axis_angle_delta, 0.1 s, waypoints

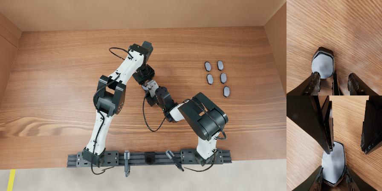R 354 0 13, 69 51 -52, 59 -80 0, 30. L 389 6 36, -19 -18 -96, 58 -81 3, 30. Camera 19 0 903, 32 3 -95, -2 -100 -4

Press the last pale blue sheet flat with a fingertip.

right position: -0.2 -0.1 -0.2; rotation: -0.42 0.65 0.63 0.7; gripper: 2.5
left position: 0.0 -0.5 -1.0; rotation: -0.22 -0.36 -0.91 0.8; gripper: 2.9
